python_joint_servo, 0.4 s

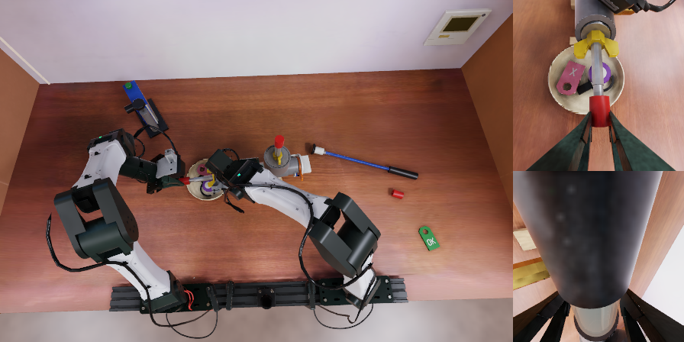R joints 49 115 84 -43 27 -48, 343 28 82, 50 -12 -86, 87 8 49, 51. L joints 17 116 80 -71 38 108, 325 241 81, -3 -66 -75, -99 -6 10, 21. Camera 37 15 903, 35 0 -94, -4 -100 -1
right.servo_j([0.847, 2.015, 1.466, -0.752, 0.476, -0.834])
right.gripper.move(0.051)
left.servo_j([0.293, 2.031, 1.393, -1.236, 0.662, 1.878])
left.gripper.move(0.021)

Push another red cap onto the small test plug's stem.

right.servo_j([0.849, 2.048, 1.440, -0.769, 0.424, -0.846])
right.gripper.move(0.040)
left.servo_j([0.253, 2.020, 1.378, -1.201, 0.694, 1.831])
left.gripper.move(0.010)
